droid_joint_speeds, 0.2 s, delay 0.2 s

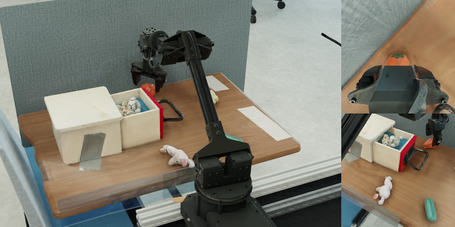R joints -3 55 -41 -1 58 40, 515 -24 47, 24 -1 -97, -65 -74 -15, 55. Camera -651 341 725, 79 -29 -53, -34 -94 1

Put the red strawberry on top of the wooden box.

[0.01, 0.10, -0.09, 0.00, -0.01, 0.01, 0.01]
